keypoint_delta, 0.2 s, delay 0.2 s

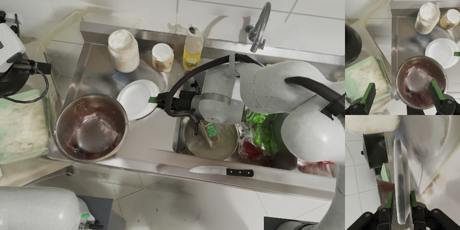R -53 989 464, -89 36 28, 34 93 -13, 31. L -358 645 402, 5 87 50, 99 1 -11, 91. Camera 1343, 2 92 38, 100 -2 0

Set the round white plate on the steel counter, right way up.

R516523498498503502517528497 L500500500504500500496500501
